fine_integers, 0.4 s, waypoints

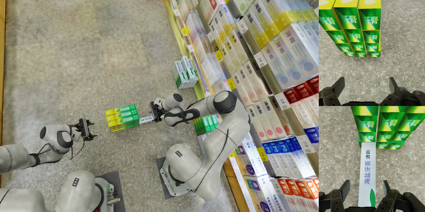R 400 -212 87, 0 42 -91, 100 3 1, 68. L 391 230 114, 3 -59 -81, -100 -6 0, 88. Camera 101 -24 1317, 28 -21 -94, -26 -96 13
40010,-21193,8713,-19505,-20088,-4414,6796,39123,23034,11431,19204,-18149,6235,8758

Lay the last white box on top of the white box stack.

39935,-22136,9026,-19690,-20054,-4160,6762,38913,23856,12053,19196,-18215,6144,8742
